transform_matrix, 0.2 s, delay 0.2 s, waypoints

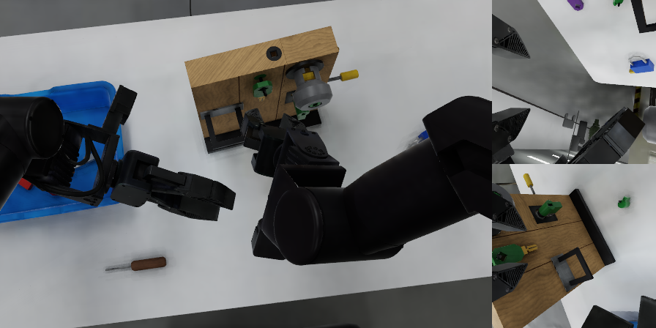R 494 -28 281, 60 6 -80, 24 94 24, 40. L 372 58 275, -34 -87 -35, 7 -39 92, 61. Camera 233 38 1178, 22 -2 -98, -11 -99 0
right matrix: -0.768 0.237 0.595 0.494 0.336 0.940 0.059 -0.028 -0.546 0.245 -0.801 0.281; gripper: 0.040
left matrix: 0.938 0.075 -0.339 0.372 -0.285 -0.391 -0.875 0.058 -0.198 0.917 -0.346 0.275; gripper: 0.061

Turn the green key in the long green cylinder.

right matrix: -0.800 0.119 0.588 0.507 0.175 0.984 0.039 -0.029 -0.573 0.134 -0.808 0.292
left matrix: 0.938 0.073 -0.339 0.372 -0.286 -0.392 -0.875 0.058 -0.196 0.917 -0.346 0.275; gripper: 0.062
